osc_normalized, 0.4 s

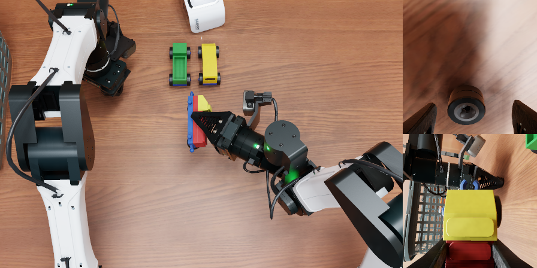R 328 40 125, 53 83 -16, 4 -21 -98, 31. L 454 237 27, -3 -1 -100, -52 -86 3, 55. Camera 24 60 916, 33 -3 -94, -4 -100 2

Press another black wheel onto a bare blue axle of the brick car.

[0.001, -0.001, 0.002, -0.003, -0.002, 0.000, 1.00, -0.001, 0.004, -0.013, -0.002, 0.000, -0.004, -0.15]
